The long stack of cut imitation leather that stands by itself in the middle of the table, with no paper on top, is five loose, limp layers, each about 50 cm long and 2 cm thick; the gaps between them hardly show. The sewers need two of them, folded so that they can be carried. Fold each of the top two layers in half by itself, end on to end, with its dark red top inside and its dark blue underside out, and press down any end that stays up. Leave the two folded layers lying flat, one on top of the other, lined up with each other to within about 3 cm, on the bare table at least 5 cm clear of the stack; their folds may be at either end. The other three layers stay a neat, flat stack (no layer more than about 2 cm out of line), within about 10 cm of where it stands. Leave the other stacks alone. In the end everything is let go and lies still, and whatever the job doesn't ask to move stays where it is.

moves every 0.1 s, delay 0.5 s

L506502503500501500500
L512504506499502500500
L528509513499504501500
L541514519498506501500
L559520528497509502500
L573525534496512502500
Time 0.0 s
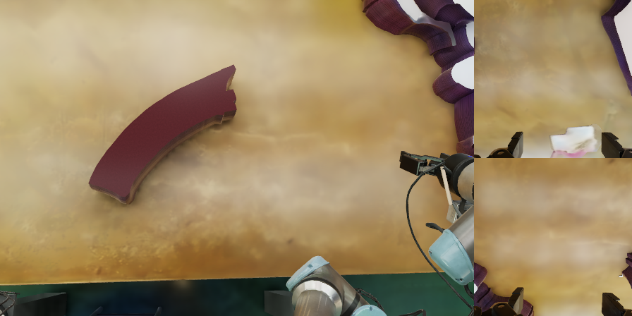C574 R633707305498588548400498500087 L371703304502586551400501503087

L584528539496513502500
L591530542496514502500
L595531543496515503500
L597531544496515503500
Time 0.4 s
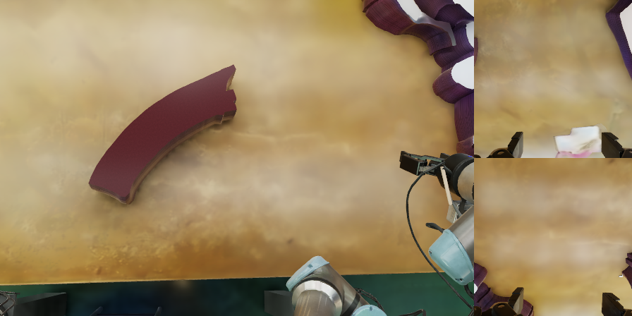C574 R633707305498588548400498500087 L377705307503587550400501506087

L597532544495515503500
L598532544495515503500
L598532544495515502500
L598532544495515502500
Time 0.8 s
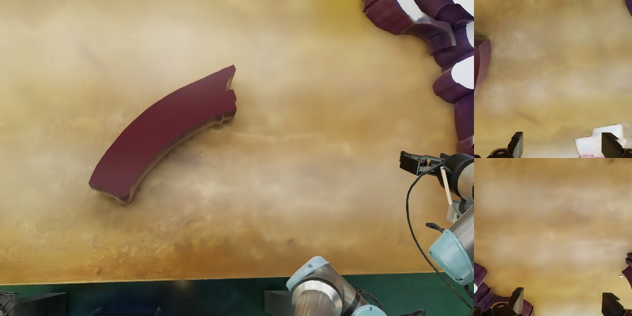C574 R633707305498588548400498500087 L395712316507588546401499516087

L598532545495516502500
L598532545495516502500
L598533545496516502500
L598533545496515502500
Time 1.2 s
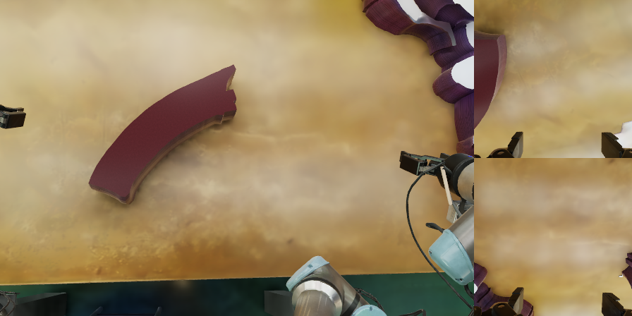C574 R633707305498588548400498500087 L418719327510590542404498528087

L598533544496515503500
L598533544495515503500
L598533544495515503500
L598533544495516503500
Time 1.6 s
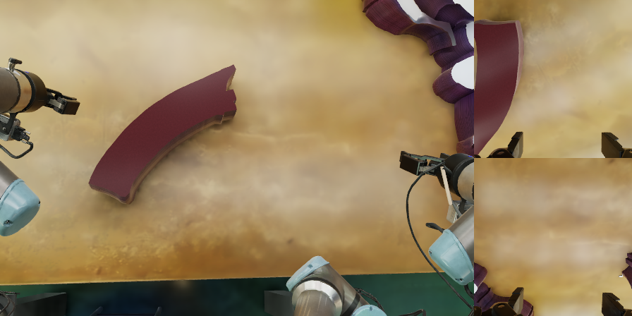C574 R633707305498588548400498500087 L441727338514592536409498540087

L598533544495516502500
L597533545495516502500
L597534545495515502500
L597534545495515503500
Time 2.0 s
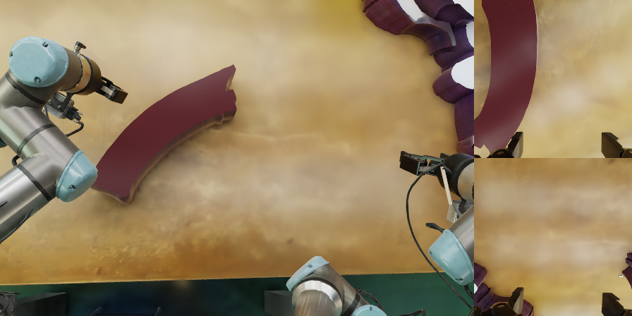C574 R633707305498588548400498500087 L465734349516594531414497552087

L596535544496515503500
L595536543496515503500
L588542539496512502500
L582547536497510501500
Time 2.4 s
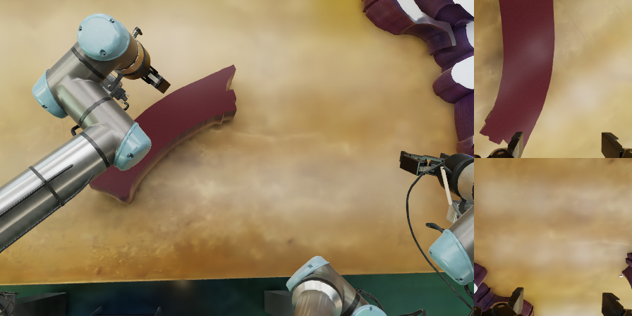C574 R633707305498588548400498500087 L488742360518595525422498562087

L571550531498506501500
L562552528499504501500
L548546521
L537538516
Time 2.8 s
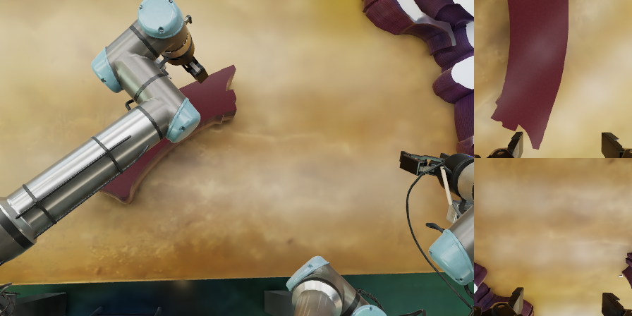C574 R633707305498588548400498500087 L511750372518596519430499572087

L524526510
L515517506
L508509503
L504505502
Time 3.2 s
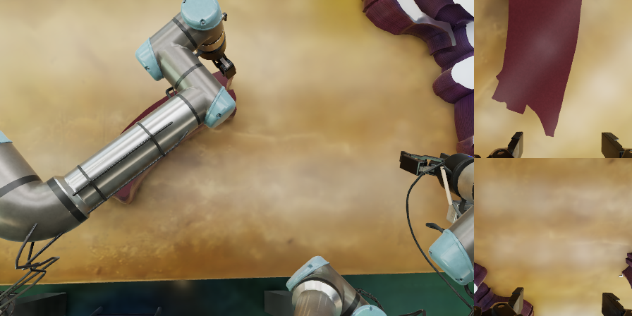C574 R633707305498588548400498500087 L529761380518597516435500576087

L502503501
L501502500
hold
hold
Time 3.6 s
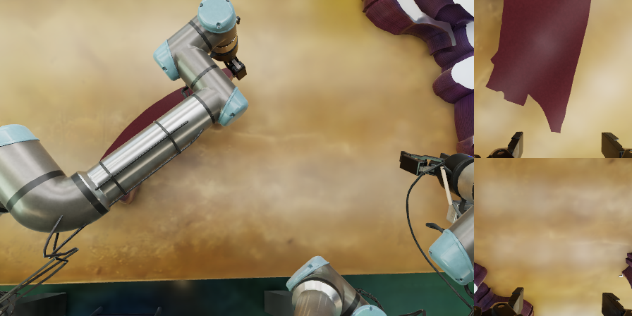C574 R633707305498588548400498500087 L535768383518597516436500576087

hold
hold
L500507498498500501472
L500514497497500502472
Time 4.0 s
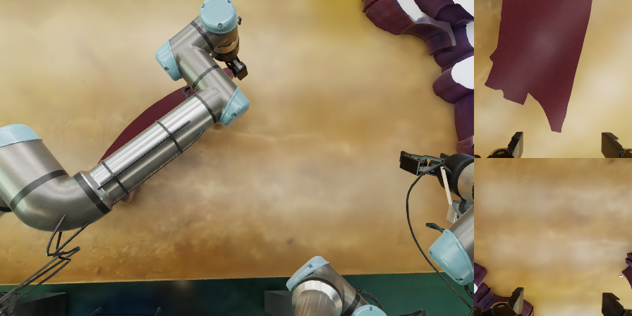C574 R633707305498588548400498500087 L536769383518597516436500576087

L500526494495500505472
L501534492494499506490
L501536493494499507481
L501536494495499506500
L500532496496500505500
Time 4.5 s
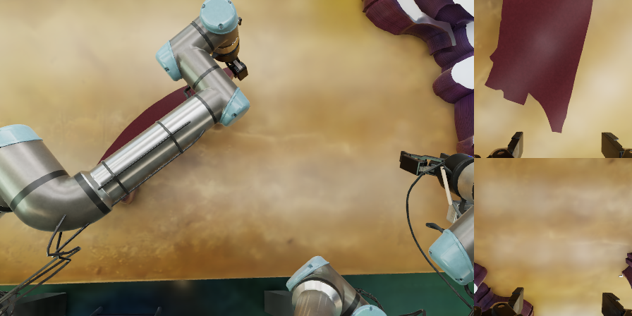C574 R633707305498588548400498500087 L536770383518597515436500576087

L500529498497500504500
L499520499498500503500
L500513500
L500507500
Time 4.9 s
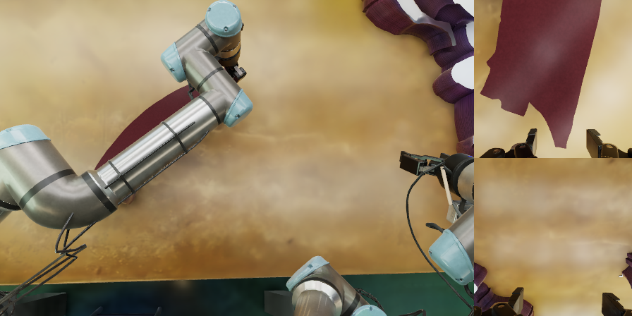C574 R633707305498588548400498500087 L536777382513598511435500576059

L500503500
hold
hold
hold
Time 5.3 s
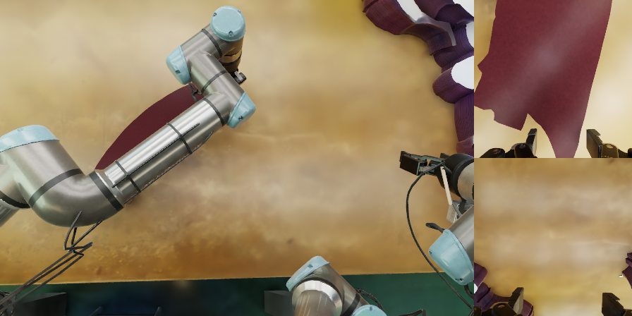C574 R633707305498588548400498500087 L536784381510599508435500576059

hold
L500500500500500500460
L500500500500500500460
L500500500500500500460
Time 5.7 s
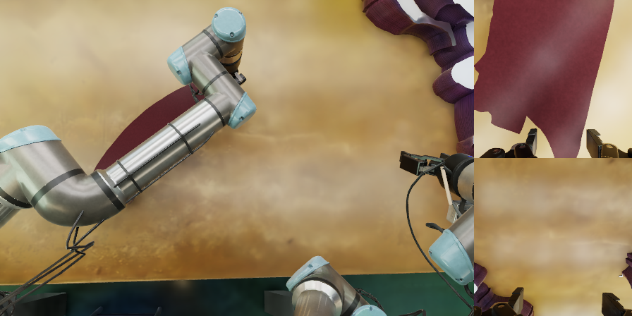C574 R633707305498588548400498500087 L536785381509599508435500576059

hold
L500500500500500500460
L500500500500500500460
L500500500500500500460
L500500500500500500460
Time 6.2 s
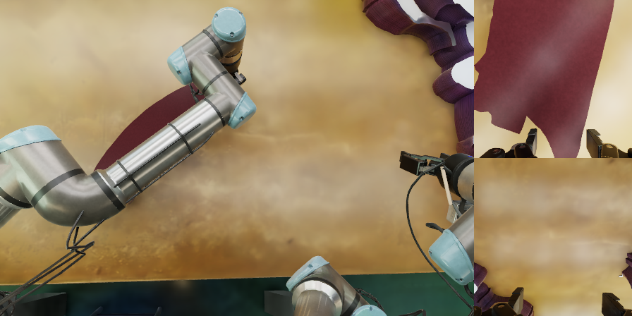C574 R633707305498588548400498500087 L536785381509599508435500576055

hold
hold
hold
hold
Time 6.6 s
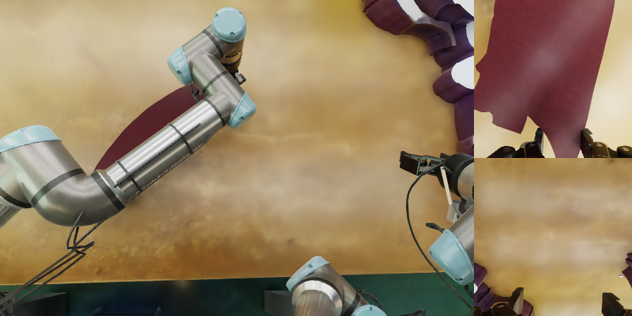C574 R633707305498588548400498500087 L536785381509599508435500576044

L499494500
L498488499500500499490
L497475498501500498490
L495463496502500497490
L489447491503500496490
L484436487504500495490
L476424481504500495490
L470416476505500495490
L466411472505500494490
L463408470505500494490
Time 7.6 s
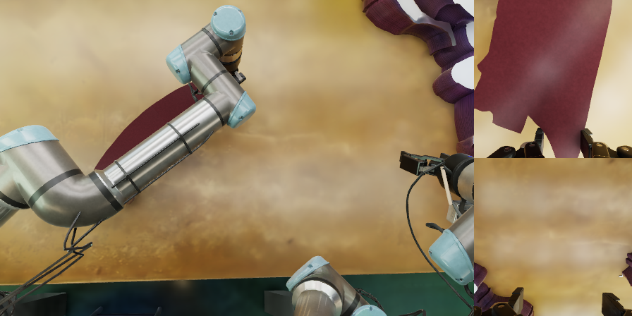C574 R633707305498588548400498500087 L536781380510599508435500576044

L462407469505500494490
L462405468505500494490
L462405468506500493490
L462405468506500493490
